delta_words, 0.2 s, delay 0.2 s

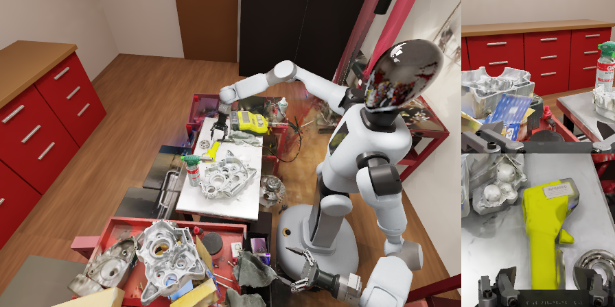R -85 1040 1012, -25 86 -44, -94 -12 30, 65. L 173 844 246, -83 27 48, 50 1 87, 102. Camera 1100, 0 75 66, 100 0 0

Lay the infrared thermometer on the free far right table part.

R left 5 down 8 near 4 ccw 2 close 1
